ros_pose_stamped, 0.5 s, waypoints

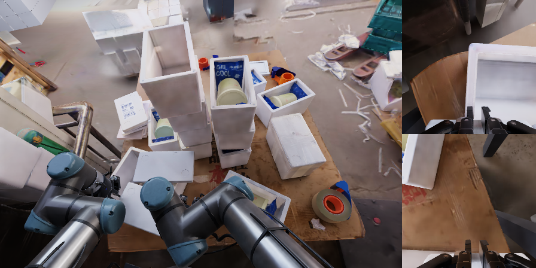R 266 201 191, -5 1 -100, -100 7 5, 15. L 279 478 200, -5 2 -100, 100 -6 -5, 15. Camera 203 22 919, 50 23 -84, 23 -96 -12
right_pose: {position: {x: 0.2658, y: 0.2015, z: 0.1912}, orientation: {x: 0.682, y: -0.730, z: -0.020, w: 0.016}}
right_gripper: {position: 0.0148}
left_pose: {position: {x: 0.2790, y: 0.4782, z: 0.1997}, orientation: {x: -0.729, y: -0.684, z: 0.009, w: 0.024}}
left_gripper: {position: 0.0149}

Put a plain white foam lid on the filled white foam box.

right_pose: {position: {x: 0.2853, y: 0.1137, z: 0.2215}, orientation: {x: 0.665, y: -0.747, z: -0.018, w: 0.009}}
right_gripper: {position: 0.0147}
left_pose: {position: {x: 0.3117, y: 0.3847, z: 0.2268}, orientation: {x: -0.747, y: -0.665, z: 0.007, w: 0.018}}
left_gripper: {position: 0.0146}
